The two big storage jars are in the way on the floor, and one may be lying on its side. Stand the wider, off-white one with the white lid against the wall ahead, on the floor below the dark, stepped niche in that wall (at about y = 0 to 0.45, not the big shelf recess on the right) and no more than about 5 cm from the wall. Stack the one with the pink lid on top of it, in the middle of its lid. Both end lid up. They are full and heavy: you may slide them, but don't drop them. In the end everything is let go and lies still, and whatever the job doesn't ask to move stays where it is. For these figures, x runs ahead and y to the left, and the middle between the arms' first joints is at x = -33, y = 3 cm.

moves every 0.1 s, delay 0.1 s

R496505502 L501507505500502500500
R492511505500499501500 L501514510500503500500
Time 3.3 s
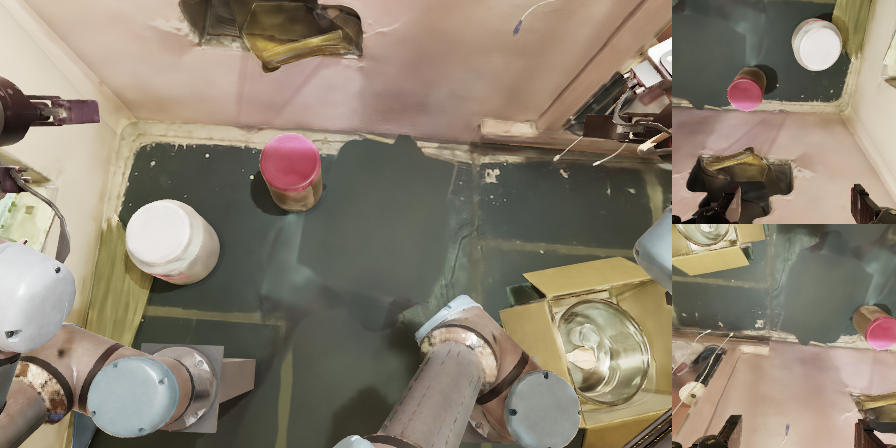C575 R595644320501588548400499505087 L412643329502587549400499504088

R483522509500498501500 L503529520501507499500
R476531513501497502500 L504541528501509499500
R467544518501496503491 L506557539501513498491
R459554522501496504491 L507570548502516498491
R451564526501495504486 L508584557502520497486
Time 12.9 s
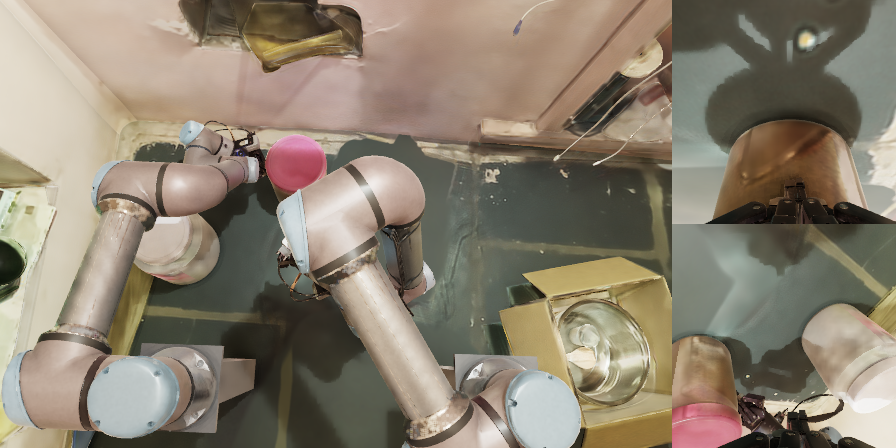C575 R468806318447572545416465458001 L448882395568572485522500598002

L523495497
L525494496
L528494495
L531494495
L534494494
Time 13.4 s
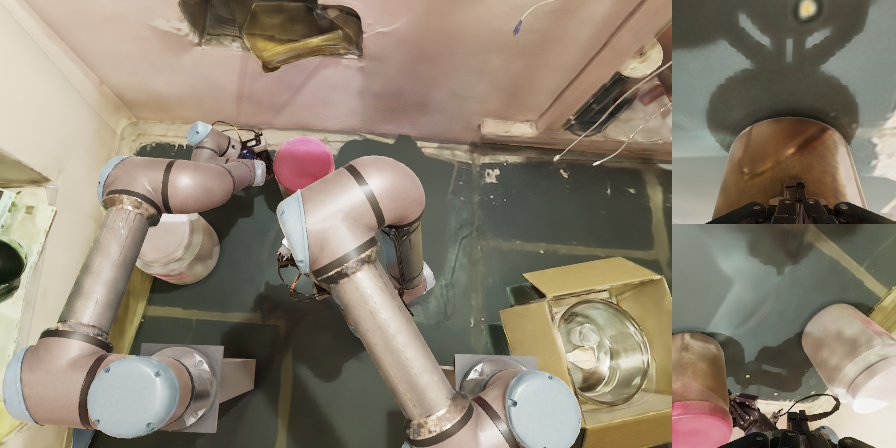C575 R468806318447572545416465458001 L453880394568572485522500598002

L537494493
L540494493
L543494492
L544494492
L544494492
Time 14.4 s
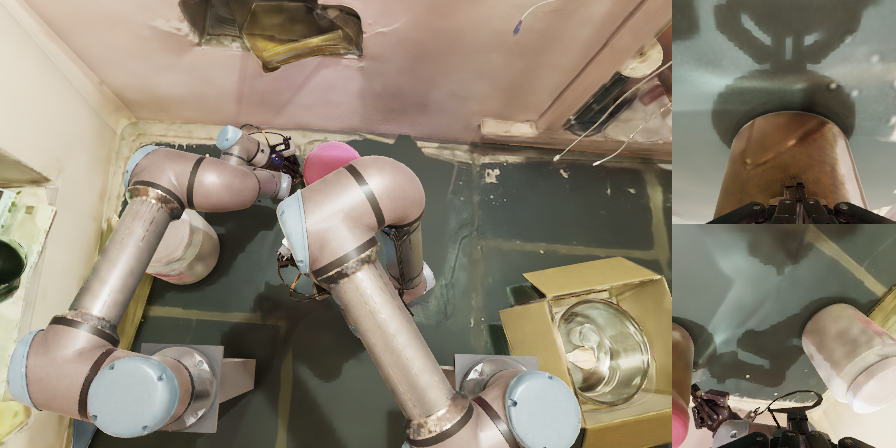C575 R468806318447572545416465458001 L477878389568572485522500598002

L530494495
L527494496
L525494496
L521494497
L519494497
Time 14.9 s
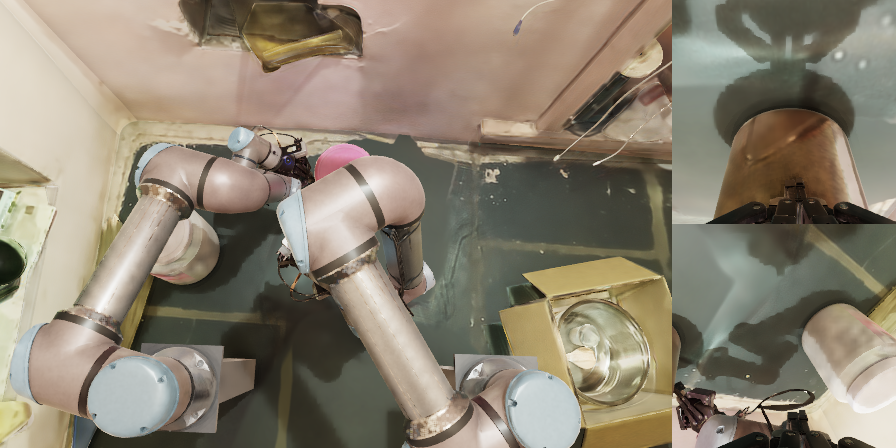C575 R468806318447572545416465458001 L486876387568572485522500598002

L515494498
L513494498
L511495499
L510495499
L509495499
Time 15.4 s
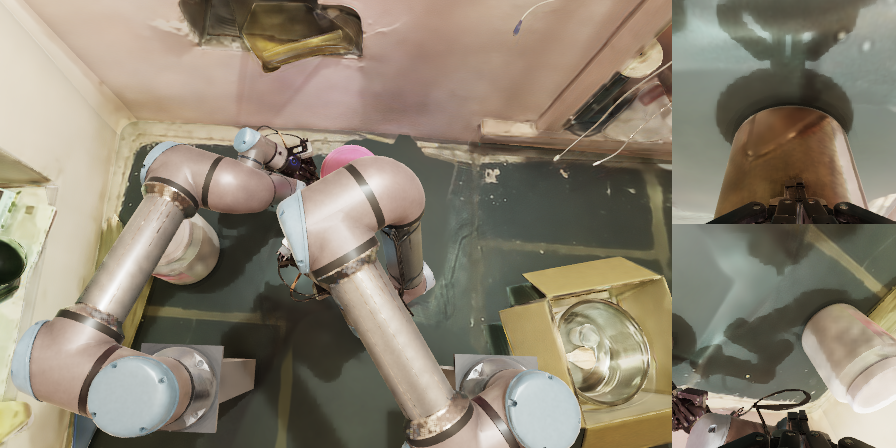C575 R468806318447572545416465458001 L490875386568572485522500598002

L509495499
L507495500
L505496500
L503497501
L502498501
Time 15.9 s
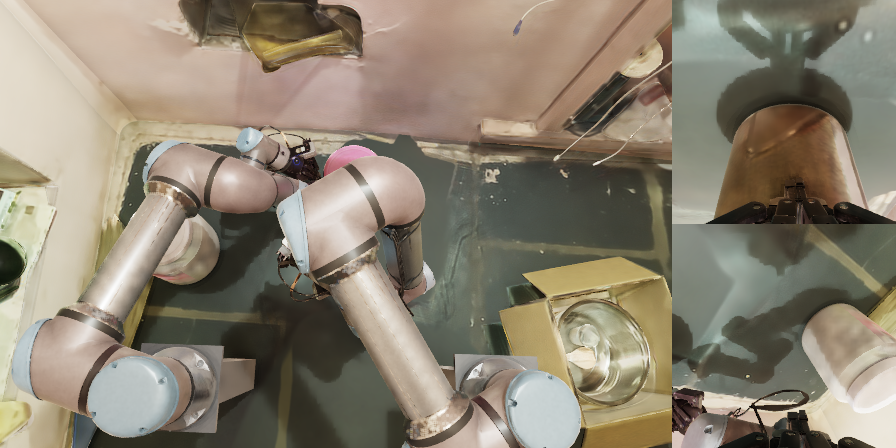C575 R468806318447572545416465458001 L492874385568572485522500598002

L502498501
L501498501
L501498501
L501498501
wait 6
L496493501
L492485501
R499501499 L483470501
R498501499 L474459501500499500498
R493505495 L457450491499496501498
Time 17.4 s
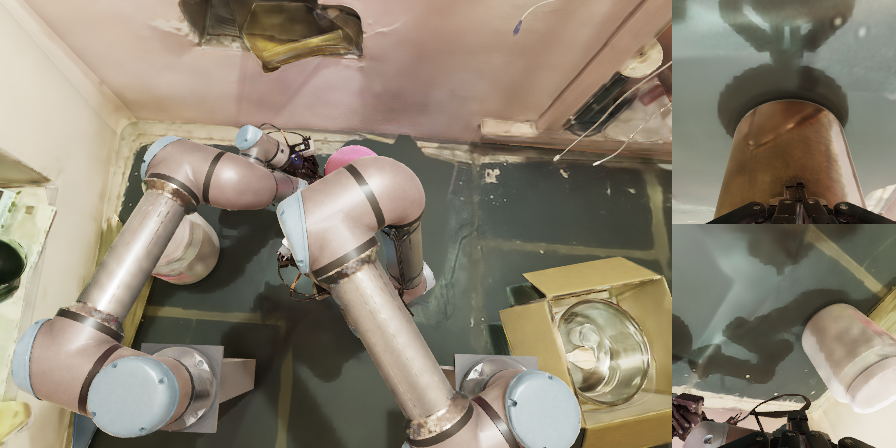C575 R468806318447572545416465458001 L491870386568572485522500598002

R488509492 L444444480499493501498
R482515487 L428443466498489501498
R477519483499501500498 L417444454498487502498
R473522481498502501498 L410445446498484502498
R470523480498502501498 L406447441498482502498
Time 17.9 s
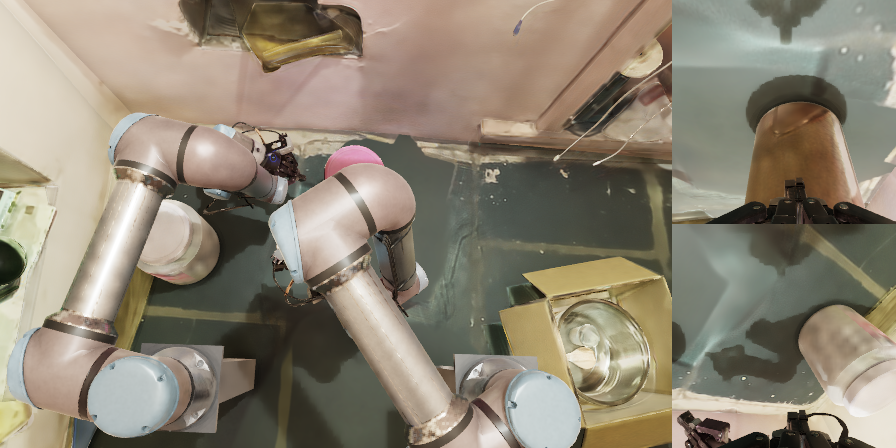C575 R464809316447572545416465458001 L474854380568572489514501599002

R467523480497503501498 L404450438497480502498
R465523481496503502498 L402452437497477502498
R462523483495505502498 L401457435496474503498
R460522484494506503498 L400461434496471503498
R457522486493507504498 L399466433495467504498
